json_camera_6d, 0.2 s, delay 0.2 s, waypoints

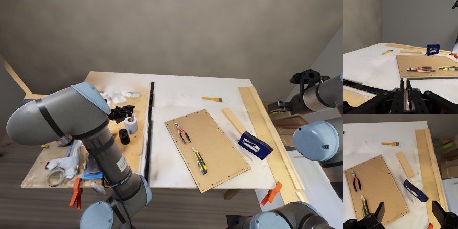R 434 -8 651, 1 22 98, 100 4 -2, 88. L -253 -1 986, 94 -2 35, 27 68 -69, 8. Camera 899, 3 -66 -75
{"right": {"position": [0.434, -0.008, 0.651], "rotation": [0.046, -0.974, 0.220, 0.999, 0.042, -0.021], "gripper": 0.088}, "left": {"position": [-0.253, -0.001, 0.986], "rotation": [0.225, -0.737, -0.637, 0.273, 0.675, -0.685], "gripper": 0.008}}

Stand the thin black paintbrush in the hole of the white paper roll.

{"right": {"position": [0.434, -0.008, 0.651], "rotation": [0.046, -0.974, 0.220, 0.999, 0.042, -0.021], "gripper": 0.088}, "left": {"position": [-0.256, 0.004, 0.991], "rotation": [0.220, -0.745, -0.630, 0.275, 0.667, -0.693], "gripper": 0.045}}
